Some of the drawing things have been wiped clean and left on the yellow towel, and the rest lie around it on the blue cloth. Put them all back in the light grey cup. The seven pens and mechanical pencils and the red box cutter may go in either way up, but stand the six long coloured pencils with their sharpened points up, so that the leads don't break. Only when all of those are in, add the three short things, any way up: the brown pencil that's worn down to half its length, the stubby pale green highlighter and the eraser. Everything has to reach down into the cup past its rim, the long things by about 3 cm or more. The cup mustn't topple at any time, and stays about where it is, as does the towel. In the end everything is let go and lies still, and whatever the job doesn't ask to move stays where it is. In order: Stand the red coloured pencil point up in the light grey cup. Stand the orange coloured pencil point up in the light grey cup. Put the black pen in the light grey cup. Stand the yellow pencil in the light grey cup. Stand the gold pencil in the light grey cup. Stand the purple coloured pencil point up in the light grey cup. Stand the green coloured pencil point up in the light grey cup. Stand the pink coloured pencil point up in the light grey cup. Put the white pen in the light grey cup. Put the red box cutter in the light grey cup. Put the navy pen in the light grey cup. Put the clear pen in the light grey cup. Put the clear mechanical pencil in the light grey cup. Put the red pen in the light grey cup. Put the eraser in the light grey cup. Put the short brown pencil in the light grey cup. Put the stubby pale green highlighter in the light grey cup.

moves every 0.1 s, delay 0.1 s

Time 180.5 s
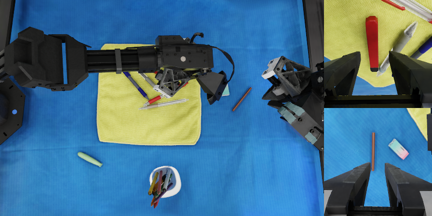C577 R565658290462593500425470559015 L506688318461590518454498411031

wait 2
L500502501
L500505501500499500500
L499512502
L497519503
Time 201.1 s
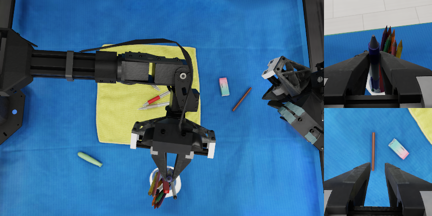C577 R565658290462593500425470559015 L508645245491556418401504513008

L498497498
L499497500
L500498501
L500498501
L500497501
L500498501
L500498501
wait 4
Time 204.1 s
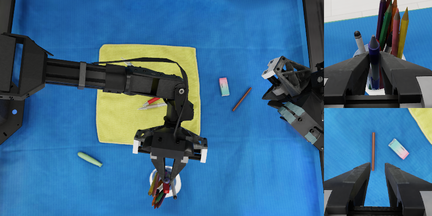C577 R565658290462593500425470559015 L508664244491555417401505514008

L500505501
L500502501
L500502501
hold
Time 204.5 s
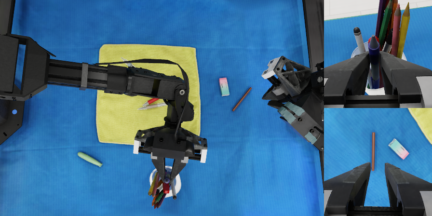C577 R565658290462593500425470559015 L508665244491555417401504514008

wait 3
L500499500500500500514
L500499500500500500511
L500499500500500500508
hold
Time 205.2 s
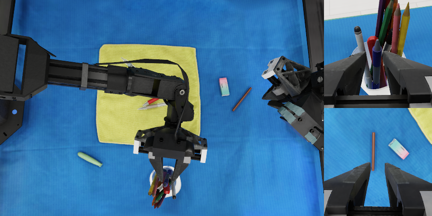C577 R565658290462593500425470559015 L508665244491555417401504514018

hold
hold
L503495506
L505490512
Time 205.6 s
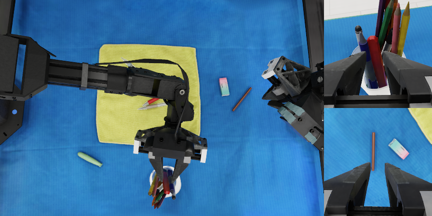C577 R565658290462593500425470559015 L507665245490555417401504514018

L508487531510498507500
L508486547520496514500
L504493557529493519512
L500499560534490520512
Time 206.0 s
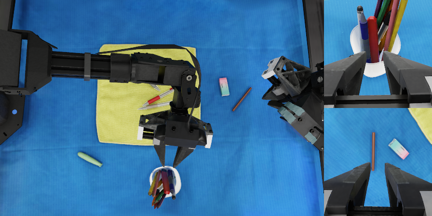C577 R565658290462593500425470559015 L509662258484568428401485508022

L496507560537488519508
L493512559538487517500
L492517559539486514500
L491520560539484512500
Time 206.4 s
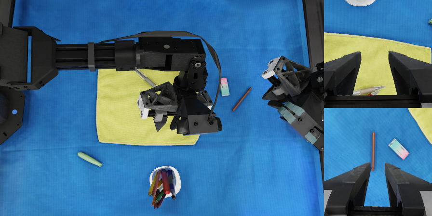C577 R565658290462593500425470559015 L506666278474588460409464480030

L491523558540483509500
L489526556541482507500
L489530551541482504500
L489531546541482501500
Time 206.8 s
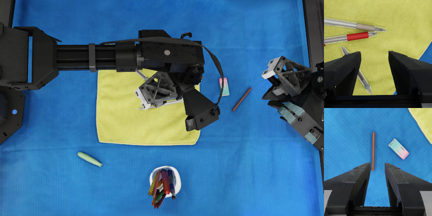C577 R565658290462593500425470559015 L501676299467594497423472443030

L493527535535486498500
L496525526529491497500
L498519517518496498500
L499517510510499499500
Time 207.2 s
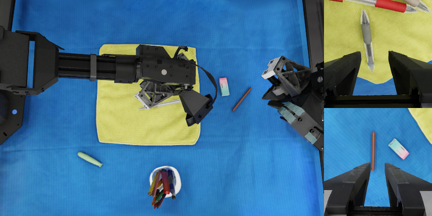C577 R565658290462593500425470559015 L499686309466591524434495425030

L500510505505501499500
L501505502504501499500
L501501501503501500500
hold
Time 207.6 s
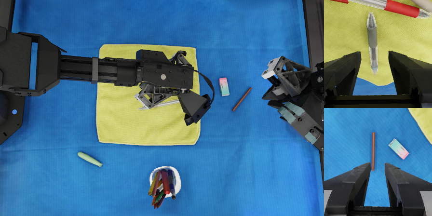C577 R565658290462593500425470559015 L498688310467591526434497425030

L502500500
L502500500
L503499499
L502500499
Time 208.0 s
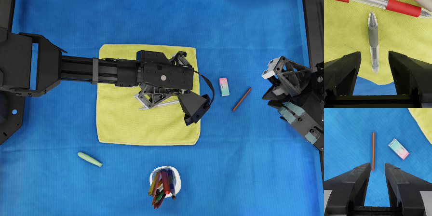C577 R565658290462593500425470559015 L498688310466590527434498425030

hold
hold
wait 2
L500502501
L500505503
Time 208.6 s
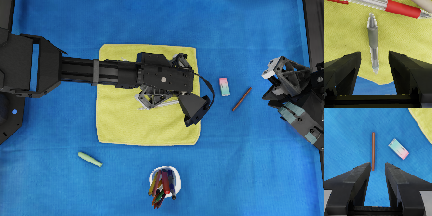C577 R565658290462593500425470559015 L499688310467590528434499425030

L498512505
L494518506
L493519505
L493518505
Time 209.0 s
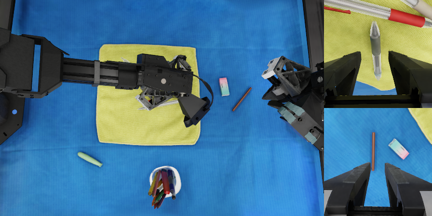C577 R565658290462593500425470559015 L499692310468591528433500426030

L494514504
L495510504
L495506504
L495504505
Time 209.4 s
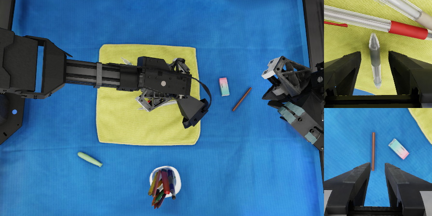C577 R565658290462593500425470559015 L499695311468591529433500426030

L495503505
L495503505
L495502504
L495502504
L495502504
L497501502
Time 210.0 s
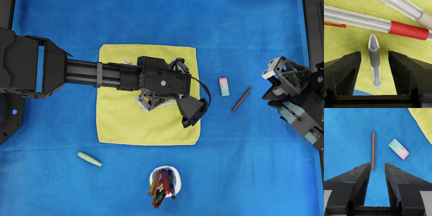C577 R565658290462593500425470559015 L498696311467590528433499426030

hold
hold
L500500500500499500483
L500499500500499499483
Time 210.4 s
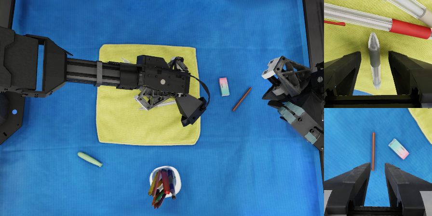C577 R565658290462593500425470559015 L498696312467590528433499425024

L501501500500499499490
L500504500
L500503500
L500503500
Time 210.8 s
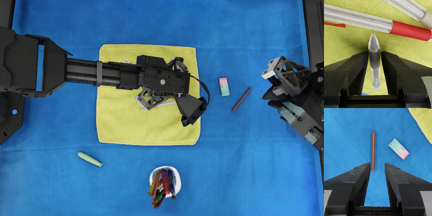C577 R565658290462593500425470559015 L498697312467590528434499425014

L500502500
hold
hold
L499502500
L499502500
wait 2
L500501500500500500486
L500501501500500500486
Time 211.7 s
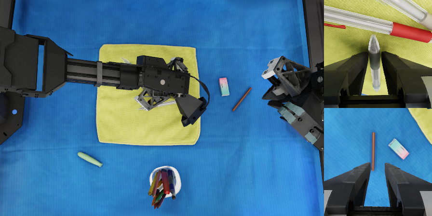C577 R565658290462593500425470559015 L498697312468590528434500425009

L500501500500500500491
L500501500500500500491
L500500500500500500491
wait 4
L500494499
L500488498
L501473493499500500491
L503458487498501500491
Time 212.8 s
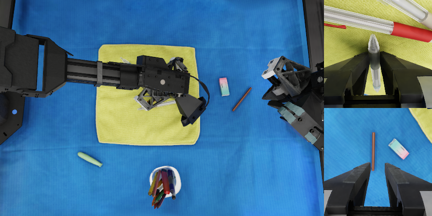C577 R565658290462593500425470559015 L496696311465590527435497424009

L508441475488505498491
L511431464479509497491
L512431454472512495491
L511434450469513494491
